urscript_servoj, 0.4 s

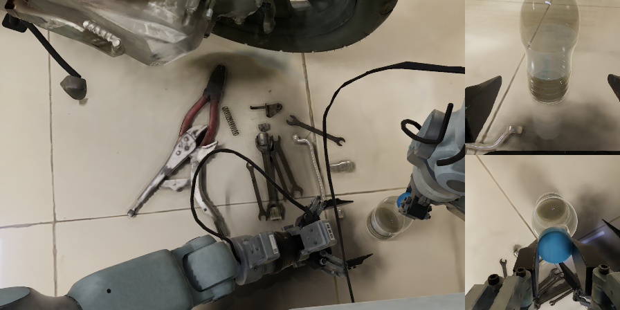R joints 44 86 -152 113 -65 -4 -7, 291 -238 183, 0 1 -100, -87 49 0, 30. L joints 42 -69 58 -64 -25 -22 8, 271 -182 87, 19 -91 -35, -98 -21 0, 94. Camera 101 58 1202, 28 -3 -96, -10 -100 0
servoj([0.7742, 1.5070, -2.6615, 1.9749, -1.1412, -0.0699, -0.1155]) # right
rq_move(181) # right
servoj([0.7251, -1.1956, 1.0042, -1.1221, -0.4355, -0.3801, 0.1457]) # left
rq_move(19) # left

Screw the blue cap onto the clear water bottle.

servoj([0.7728, 1.5198, -2.6707, 1.9813, -1.1946, -0.0781, -0.1211]) # right
rq_move(255) # right
rq_move(18) # left
